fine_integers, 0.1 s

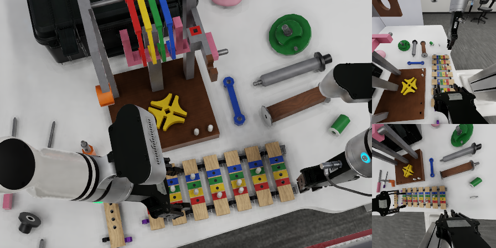R 225 -163 63, 3 29 -96, -6 -95 -29, 18. L 276 39 59, -4 -56 -83, -100 2 3, 53. Camera 110 69 822, 32 -9 -94, -27 -96 0
22464,-16290,6339,-28410,978,-240,1830,27603,3905,5896,18534,-18824,5388,5262

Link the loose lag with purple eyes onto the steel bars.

22453,-16297,6338,-28408,974,-213,1820,27078,4899,7388,20049,-17840,4681,4052
